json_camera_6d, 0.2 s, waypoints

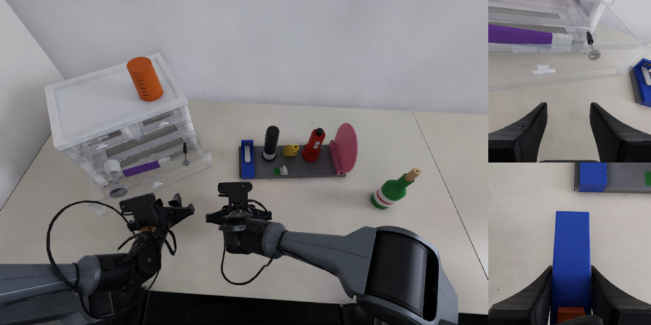R -15 139 669, -2 3 100, 100 -3 2, 34. L -202 103 634, -3 -41 91, 96 -28 -9, 46. Camera 709, 1 -53 -85
{"right": {"position": [-0.015, 0.139, 0.669], "rotation": [-0.026, -0.999, 0.031, 0.999, -0.026, 0.023], "gripper": 0.034}, "left": {"position": [-0.202, 0.103, 0.634], "rotation": [-0.290, -0.869, -0.401, 0.957, -0.278, -0.089], "gripper": 0.046}}

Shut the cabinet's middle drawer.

{"right": {"position": [-0.015, 0.139, 0.669], "rotation": [-0.026, -0.999, 0.031, 0.999, -0.026, 0.023], "gripper": 0.000}, "left": {"position": [-0.222, 0.103, 0.632], "rotation": [-0.161, -0.882, -0.443, 0.981, -0.193, 0.027], "gripper": 0.046}}
